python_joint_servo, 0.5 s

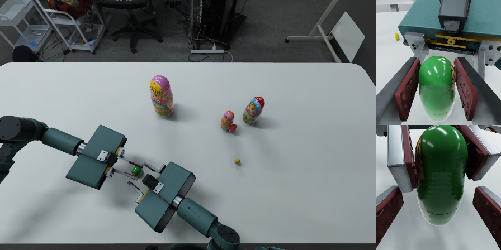R joints 129 -99 13 90 -27 -39 -143, 469 136 66, 53 78 -35, 83 -56 1, 58. L joints -125 -70 119 -110 -92 79 71, 473 140 99, -31 -91 -26, -95 32 1, 26. Base. Head 0 62. Camera 352 0 589, 47 0 -88, 0 -100 0
right.servo_j([2.255, -1.732, 0.229, 1.569, -0.471, -0.673, -2.503])
right.gripper.move(0.058)
left.servo_j([-2.175, -1.224, 2.077, -1.921, -1.613, 1.386, 1.242])
left.gripper.move(0.026)
base.move(0.000, 0.000, 0.000)
head.move(0.000, 1.080)

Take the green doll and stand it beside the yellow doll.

right.servo_j([2.258, -1.741, 0.232, 1.552, -0.474, -0.659, -2.495])
right.gripper.move(0.018)
left.gripper.move(0.000)
head.move(0.000, 1.079)
